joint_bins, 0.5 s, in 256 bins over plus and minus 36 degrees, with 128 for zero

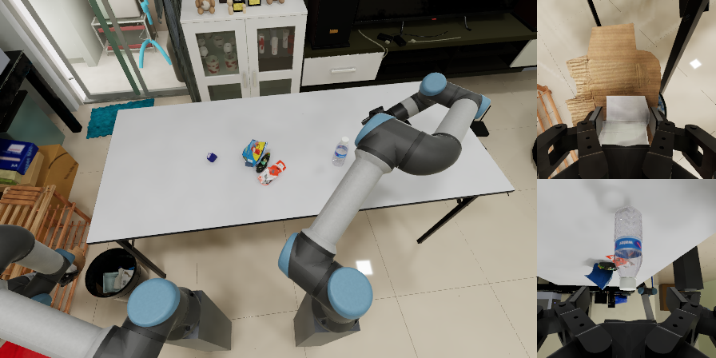R joints -222 -28 38 -44 -60 19, 652 -484 946, -20 84 -50, -97 -23 0, 85. L joints -112 -21 93 -163 -124 101, 235 821 585, 52 -21 -83, -51 -85 -11, 50. Camera -147 -41 1812, 55 -2 -83, -4 -100 -1

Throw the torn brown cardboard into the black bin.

128 128 128 128 128 128 254 123 205 62 92 120 70 32
